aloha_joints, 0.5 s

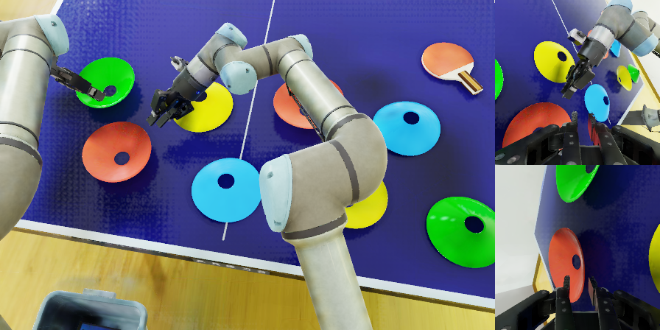R joints 110 -30 47 -93 -37 164, 625 302 87, -42 70 -58, 29 -51 -81, 30. L joints 103 -63 75 -85 -130 -124, 603 409 233, -8 -69 -72, -55 -57 61, 18. Camera -3 24 1023, 47 3 -88, 1 -100 -3
[1.806, -1.091, 1.311, -1.487, -2.276, -2.164, 0.20, 1.925, -0.521, 0.815, -1.618, -0.641, 2.860, 0.34]

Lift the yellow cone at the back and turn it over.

[1.806, -1.096, 1.303, -1.479, -2.276, -2.164, 0.21, 1.921, -0.529, 0.809, -1.607, -0.643, 2.856, 0.34]
